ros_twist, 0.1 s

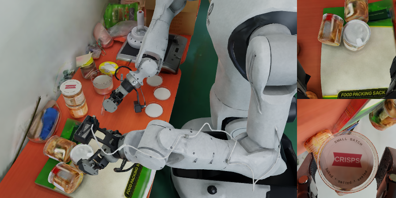R 496 60 76, 67 55 -50, -24 79 56, 89. L 454 352 233, 79 -20 -58, -24 -97 0, 120. Camera 250 700 892, 7 -65 -76, -99 -10 0

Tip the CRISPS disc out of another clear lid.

right_twist: {linear: {x: 0.004, y: -0.004, z: 0.002}, angular: {x: -1.40, y: -1.14, z: 1.06}}
right_gripper: {position: 0.082}
left_twist: {linear: {x: 0.000, y: 0.000, z: 0.000}, angular: {x: 0.00, y: 0.00, z: 0.00}}
left_gripper: {position: 0.120}
